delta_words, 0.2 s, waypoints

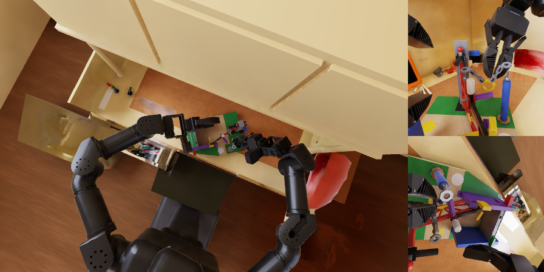R 164 983 87, -61 78 15, -31 -41 86, 9. L 63 946 176, 91 38 17, -37 92 -7, 69. Camera 1126, 0 99 12, 100 0 0

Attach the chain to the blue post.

R left 1 down 4 tipaway 0 close 9 L right 0 tipaway 0 open 1
